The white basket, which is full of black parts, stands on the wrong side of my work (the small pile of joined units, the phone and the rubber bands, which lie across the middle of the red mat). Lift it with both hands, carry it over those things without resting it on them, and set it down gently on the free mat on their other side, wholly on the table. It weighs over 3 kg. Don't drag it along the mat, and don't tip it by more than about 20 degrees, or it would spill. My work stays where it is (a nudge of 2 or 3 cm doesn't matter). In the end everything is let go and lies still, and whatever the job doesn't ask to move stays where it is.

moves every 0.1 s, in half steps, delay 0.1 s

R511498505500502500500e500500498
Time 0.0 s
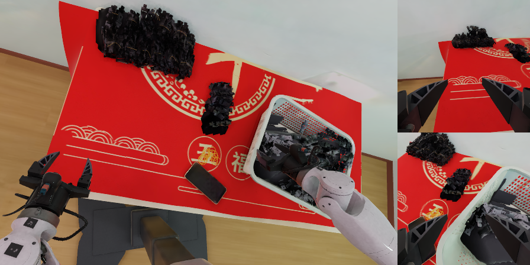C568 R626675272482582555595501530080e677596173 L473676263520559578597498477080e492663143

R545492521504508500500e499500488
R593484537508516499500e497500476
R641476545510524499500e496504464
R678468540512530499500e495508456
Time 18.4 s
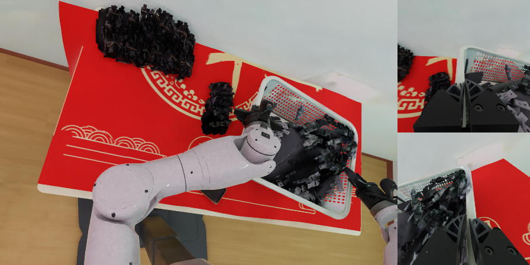C568 R701663254508568572588529463003e663611137 L609662308545560566589471465003e504625240

R461476523508494499497 L476492501
R461474527508496499497 L476490501500500498498
R470474522508496499497 L488490499
R470476522508496499497 L488492499
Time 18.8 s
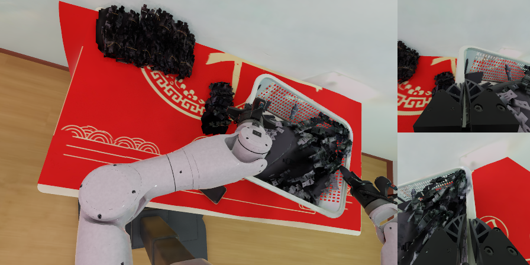C568 R696663256508569572589528464003e663609136 L604662308544560566590472466003e499625239

R465476525508496501497 L482492500
R459476525508494501497 L474492501
R461476525508494501497 L476492501501500496498
R461476525508496501497 L476492501
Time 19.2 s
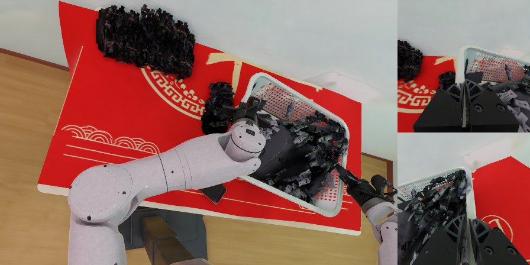C568 R691663257507569572589528465003e663609136 L598662309544560567590472466003e494625239

R461476525508496501497e502494500 L478492501
R459476523508496499497e502494500 L476490501
R461478523508496499497 L478490501500500498498
R470478522508496499497 L486490500
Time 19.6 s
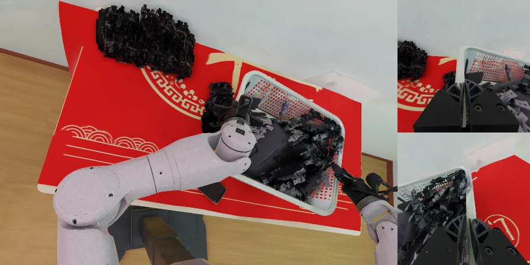C568 R685663259507569572590528465003e663609136 L592662310543560567590471467003e489626238

R468478522508496501497 L486492500
R463476523508496501497 L480490500
R459476525508494501497 L476490503
R459476525508494501497 L476492503
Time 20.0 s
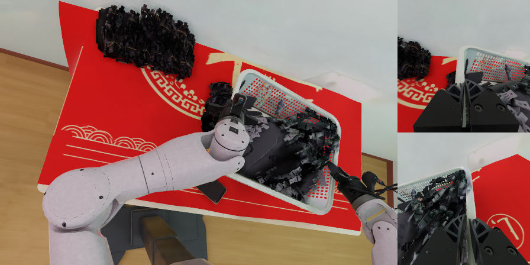C568 R681663260506569573590528466003e663609136 L588662310543560567590472468003e485625237

R461478525508496499497 L476492501500500498498
R461478523508496499497 L476492501
R459476523508496501497 L476490501
R459476525508496501497 L476490501
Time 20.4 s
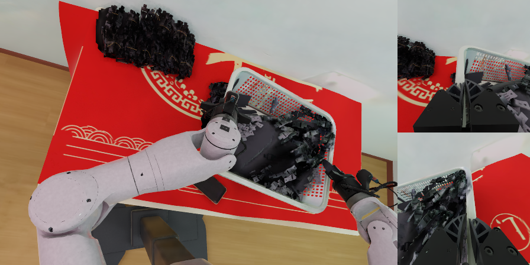C568 R675663261506569572590528466003e663609137 L582662311542561567591472468003e481625236

R468476522508496501497 L486492500
R468476522508494501497 L486492500501500496498
R465478523508496501497 L482492500
R459478523508496501497 L476490503
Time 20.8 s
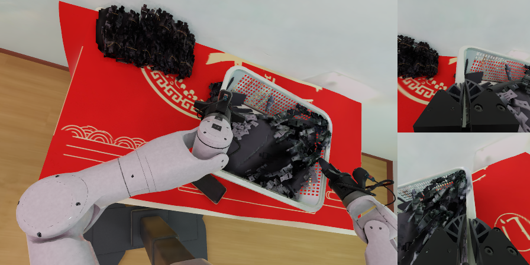C568 R671663263505568573590528467003e664609138 L577662311542560568591471469003e477625234

R457478524508496499497 L476488503
R459478523508494499497 L476490501500500498498
R459478523506494501497 L476490501
R458478521506496501497 L478490501
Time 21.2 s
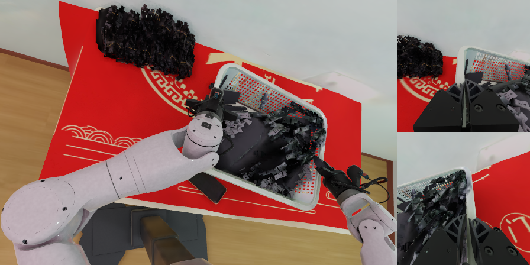C568 R666663264504569573591528468003e665610139 L571662312541561568591471470003e472624232

R458476521508496501497 L476490503
R466476520508496501497 L486490500
R466478520508496501497 L486490500
R464478521508496501497 L482490500502500498498
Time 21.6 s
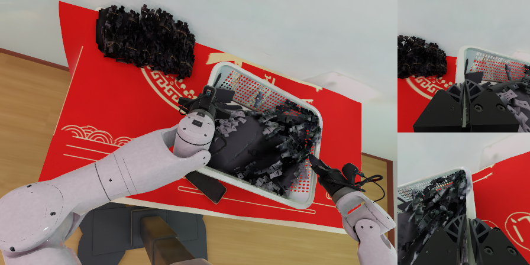C568 R661663265504569573591528469003e666610141 L566662313541561568591471470003e468624230

R458478521508494501497 L478490501
R458478521508494499497 L478490501
R456478522508496501497 L476490503
R456478522506496501497 L476490501
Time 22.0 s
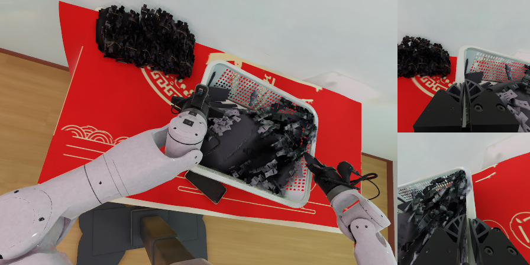C568 R655663267503568573591528469003e668610143 L559662314540560569592472471003e464623228

R458476521506494501497 L476490501500500496498
R458476521508494501497 L478488501
R466478518508496501497 L488488501
R466478518508496501497 L486488500
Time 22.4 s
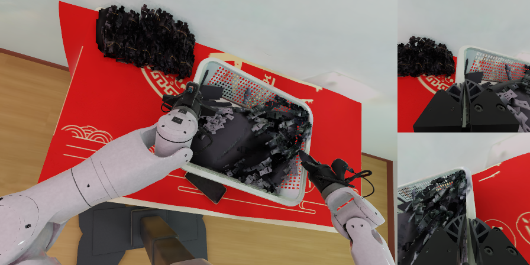C568 R650663269503568573591528470003e669610147 L554662314540561569592471472003e461622226

R462478519506496501497 L482490500502500498498
R458478519506496501497 L478490501
R458478519508496501497 L478490503
R456478520508494501497 L476488503
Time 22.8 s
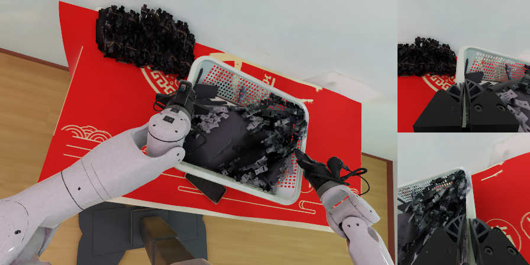C568 R646663270503568573591528470003e671609149 L549662315539560569592471473003e458622224

R456478520508494501497 L476488501
R456478520508494501497 L476488501
R456478520506496501497 L478490501
R466478516506496501497 L488490499502500498498
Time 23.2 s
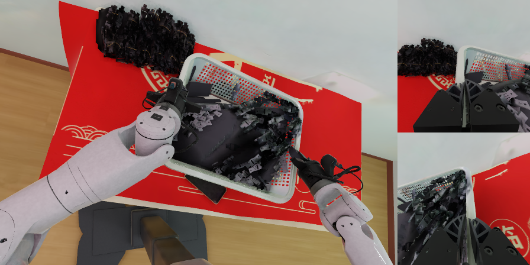C568 R640663272502568573591528471003e672609154 L543662316539561569592472473003e455621221

R468478516508496499497 L490488499
R464478517508496501497 L484488502
R456478520508494501497 L478488503
R456478520508494501497 L478488503
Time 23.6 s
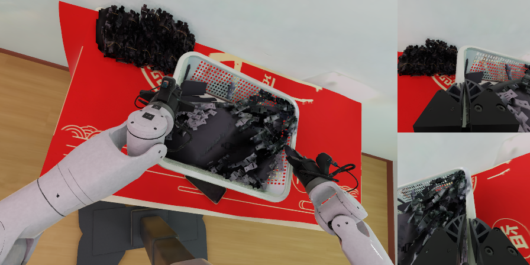C568 R635663273502568573592528472003e674608158 L538662316538560570592472474003e452620219

R456478518506494501497 L478490503500500496498
R456476518506494501497 L478490501
R456478518508494501497 L478490503
R456478518508494501497 L478488503
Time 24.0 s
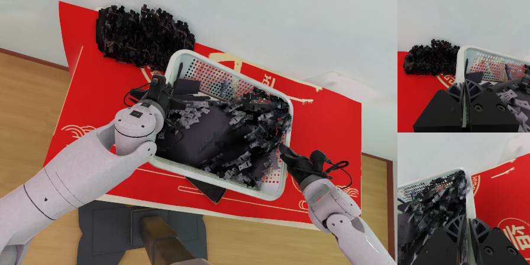C568 R629663274501569573592528473003e676607165 L532662317537561570593472475003e449619216

R466478516508496501497 L488488501
R466476516508496501497 L488488501
R462476517508496501497 L484488502501500496498
R458476519508494501497 L478488503
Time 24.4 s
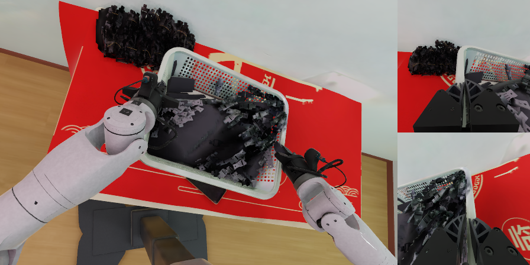C568 R625663275501568573592528473003e677606170 L527662317537561570593472476003e447618214

R456478520506494501497 L478490503
R456478518506494503497 L478490503
R456478518508494503497 L480488502
R458478517508494501497 L480488502501500496498
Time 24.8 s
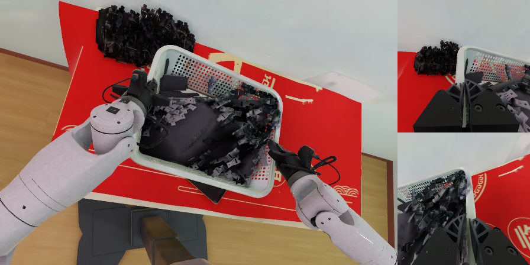C568 R619663277500569573592528474003e677604179 L521662318536560571593472476003e445616211

R458476517508494501497 L480488502
R466476516508494501497 L488488501
R466476516508494501497 L488488501
R462478519508496503497 L484488502
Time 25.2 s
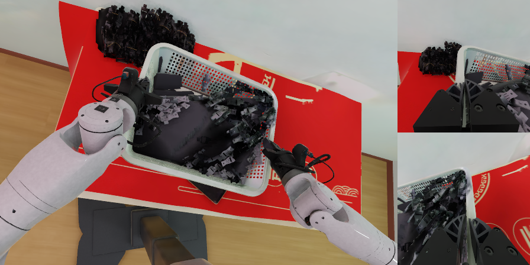C568 R615663278500568573593527475003e677602185 L517662319536560571593472477003e444616209

R456478520506496503497 L480488502500500498498
R458476519506494501497 L480488502
R458474519508494501497 L480486502
R456472522510494503497 L478484505
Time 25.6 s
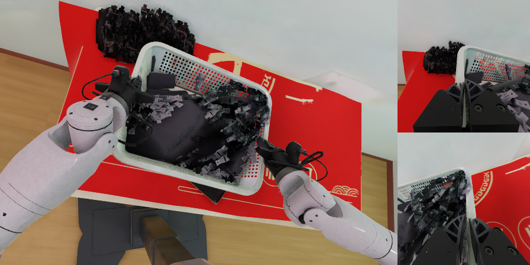C568 R609663279499569572593527475004e676600193 L511663319535561571593472478003e442615207

R457474524510494503497 L478484505
R456474522508494503497 L478486505501500496498
R466474520508496503497 L488486503
R466474520510496503497 L488484503
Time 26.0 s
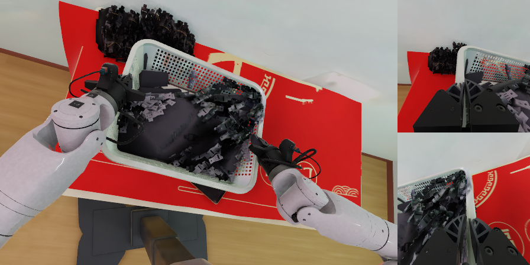C568 R604663281498569572593527476003e674598201 L505663320535561571594472478003e441614205

R462474521510496503497 L484486504
R456472522508494503497 L478486505
R457472524508494503497 L478486505501500496498
R457472524510494503497 L478484505
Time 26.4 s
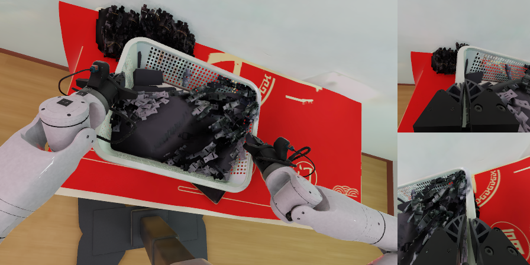C568 R598663282498569572593527477003e671597208 L499663320534561571594472479003e440613203

R456474522510494503497 L479484507
R456474522508496503497 L478484505
R457472524508496503497 L478484505501500496498
R466472522510496503497 L489482505
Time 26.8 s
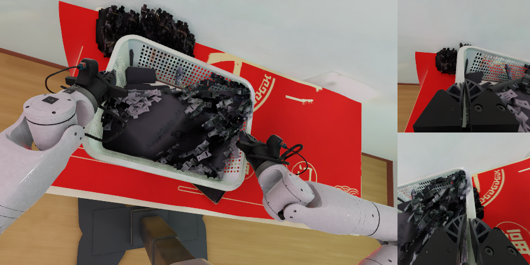C568 R593664283498569572594527477003e668595214 L494663321534561572594472480003e439612202

R466474520510496503497 L489482505
R460474521509494505497 L482484504501500496498
R455474524509494505497 L476486505
R455474524509496505497 L477486507
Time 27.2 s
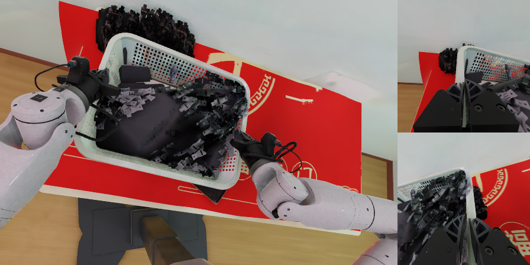C568 R588664285497569572594527478004e664594220 L489663322533561572594472480003e438611201

R455474524508496503497 L477486507
R455474524509494505497 L479486507503500496498
R456474522511494505497 L478486505
R456476522509496505497 L478486505501498496498
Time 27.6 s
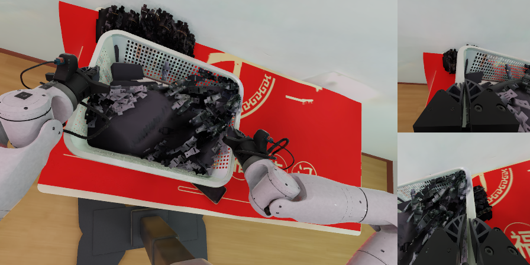C568 R584664286496569572594527479004e660594225 L484663322533561572594472480003e438611200

R464476519508496503497 L486488504
R466480520509496505497 L488494503
R462484521509496505497 L485498506
R458488521509496505497e473492526 L480504504
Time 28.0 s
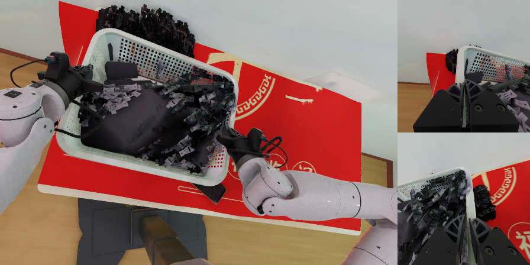C568 R579666287497569572594526479004e655594230 L479664323532561572594472481003e437611199

R458490521509496505497e471492526 L480506504
R458492521509494505497 L482508502
R460492521509494505497 L482508502
R460492521509496505497 L482510502501500496498
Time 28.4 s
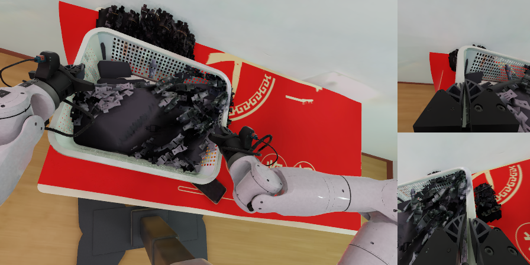C568 R574669289495569572594527481004e651594234 L474668324532561573594472482003e437611199

R460492521509496505497 L482508504
R470486518509496505497 L492502503
R478488517509496505497 L500504502
R480494517509498505497 L502508502
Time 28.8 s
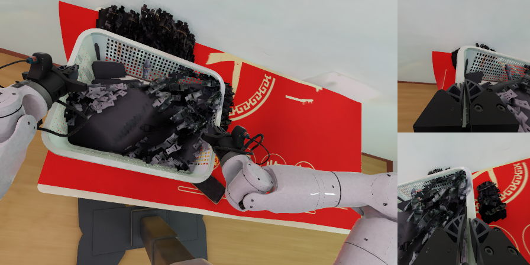C568 R571672289495568573594527481004e647596237 L471670324532561573594473482003e438612199

R480498517507498505497 L502514502
R480496517506498503497 L504514500
R482492516509498505497 L504508501
R480490517509496505497 L504506501
